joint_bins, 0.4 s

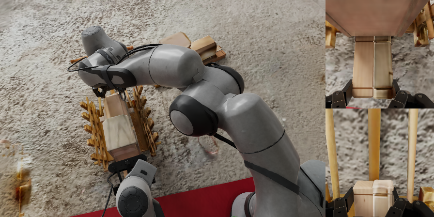R joints 14 58 12 -64 -5 113 31, 664 -11 47, -18 2 -98, -13 -99 0, 65. L joints 38 -23 -109 -163 -71 175 3, 277 38 73, 33 -4 -94, -13 -99 0, 66. Camera 83 15 972, 42 -20 -89, -42 -91 0

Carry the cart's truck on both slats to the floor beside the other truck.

128 125 128 127 128 126 128 71 108 118 149 127 129 114 127 77
